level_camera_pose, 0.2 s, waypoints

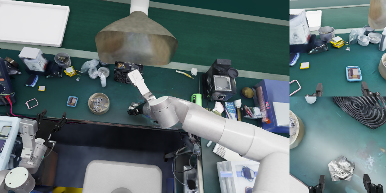R 61 783 262, -23 90 37, 85 0 53, 69. L -270 778 216, 12 34 93, 99 0 -13, 70. Camera 847, 10 93 36, 99 -11 0
R515696315477590537585500553069 L432695304512534593599500487070

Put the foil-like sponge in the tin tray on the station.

R514699316477590537585500553070
